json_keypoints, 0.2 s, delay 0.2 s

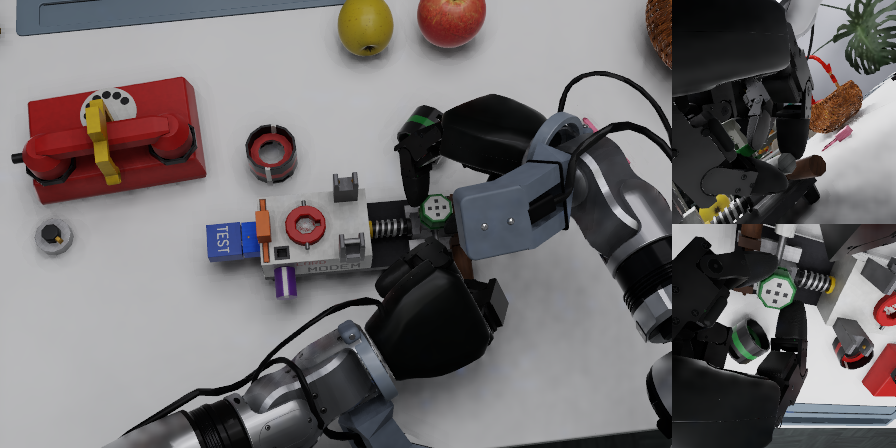R 311 -81 80, -32 34 -89, 71 70 2, 27, tips 4 66 128, 3 100 122, -41 42 60. L 241 -82 54, 65 -18 -74, -2 97 -26, 13, tips 7 -73 117, 3 -100 123, -40 -49 61. Camera 54 30 776, 34 -3 -94, -8 -100 0
{"right": {"points": [348.7, -122.4, 186.6, 294.3, -97.8, 79.9, 327.4, -65.1, 80.7], "thumb": [4.3, 66.0, 127.6], "index": [2.9, 100.1, 122.4], "middle": [-40.9, 41.8, 59.8]}, "left": {"points": [162.9, -60.8, 142.9, 240.2, -66.7, 49.9, 241.0, -98.2, 58.3], "thumb": [7.3, -73.4, 117.1], "index": [3.2, -100.2, 123.1], "middle": [-39.6, -48.8, 60.6]}}

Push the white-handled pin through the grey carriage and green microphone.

{"right": {"points": [348.6, -122.2, 186.4, 299.2, -92.6, 79.9, 322.1, -70.0, 80.5], "index": [2.9, 100.5, 122.5]}, "left": {"points": [169.8, -59.6, 143.1, 246.8, -71.6, 51.3, 247.4, -90.9, 56.4], "thumb": [7.3, -73.3, 117.1], "index": [3.1, -100.5, 123.2], "middle": [-39.6, -48.8, 60.5]}}
